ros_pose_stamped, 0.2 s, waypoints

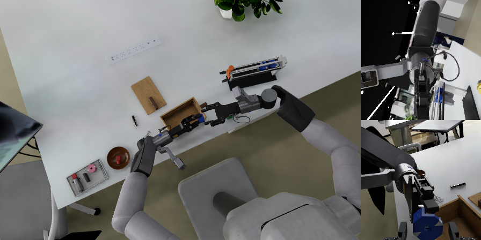R 440 -18 188, 17 96 -21, 94 -22 -25, 51. L 446 12 181, 9 -99 13, -29 -15 -95, 37. Camera 283 172 1120, 20 -9 -98, -41 -91 0
right_pose: {position: {x: 0.4396, y: -0.0184, z: 0.1880}, orientation: {x: -0.656, y: -0.416, z: -0.425, w: 0.464}}
right_gripper: {position: 0.0508}
left_pose: {position: {x: 0.4456, y: 0.0121, z: 0.1807}, orientation: {x: 0.129, y: -0.646, z: 0.748, w: 0.082}}
left_gripper: {position: 0.0367}

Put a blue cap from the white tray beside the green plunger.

right_pose: {position: {x: 0.4408, y: -0.0132, z: 0.1877}, orientation: {x: -0.657, y: -0.416, z: -0.425, w: 0.463}}
right_gripper: {position: 0.0518}
left_pose: {position: {x: 0.4456, y: 0.0122, z: 0.1805}, orientation: {x: 0.129, y: -0.646, z: 0.748, w: 0.082}}
left_gripper: {position: 0.0239}
